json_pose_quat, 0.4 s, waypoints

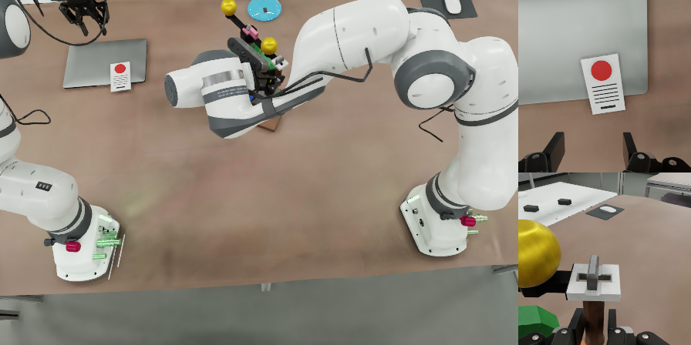R 337 -68 263, 48 -72 -51, -82 -57 3, 26. L 592 495 218, -17 0 -99, -7 -100 1, 56. Camera -315 14 1057, 41 -2 -91, -6 -100 -1
{"right": {"position": [0.337, -0.068, 0.263], "rotation": [0.243, 0.772, -0.396, 0.434], "gripper": 0.026}, "left": {"position": [0.592, 0.495, 0.218], "rotation": [0.004, 0.996, -0.033, -0.086], "gripper": 0.056}}

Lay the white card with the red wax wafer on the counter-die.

{"right": {"position": [0.325, -0.049, 0.277], "rotation": [0.241, 0.774, -0.397, 0.431], "gripper": 0.033}, "left": {"position": [0.582, 0.493, 0.213], "rotation": [-0.082, 0.995, 0.018, -0.046], "gripper": 0.088}}
